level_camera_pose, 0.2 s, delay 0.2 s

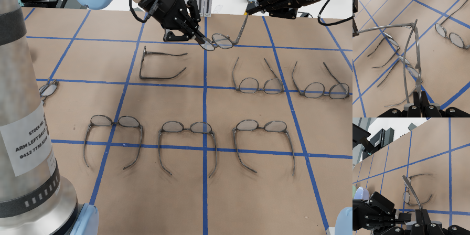R 180 308 654, -63 60 49, 71 70 7, 3. L 66 391 657, 74 67 -4, -51 51 -69, 4. Camera 572, 1 72 70, 100 -1 0
R545577413437560549571570507003 L516598414574567496449551431004

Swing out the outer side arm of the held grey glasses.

R547576410437560549571570506020 L516597414574567496447554435000
